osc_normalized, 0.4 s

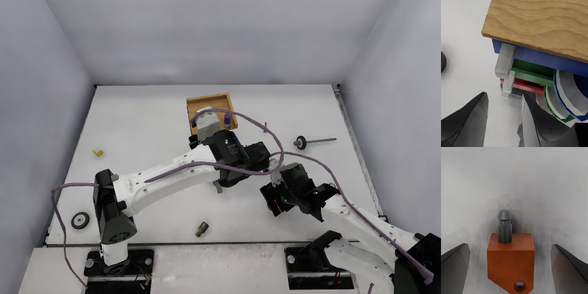R 183 -196 28, 42 29 -86, 55 -83 -1, 61. L 256 45 250, 80 38 -46, 43 -90 2, 27. Camera -109 9 852, 53 -2 -85, -2 -100 1

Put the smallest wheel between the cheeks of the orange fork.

[-0.004, 0.004, 0.001, 0.003, -0.003, 0.000, -0.32, 0.000, 0.000, 0.000, 0.000, 0.000, 0.000, 0.42]
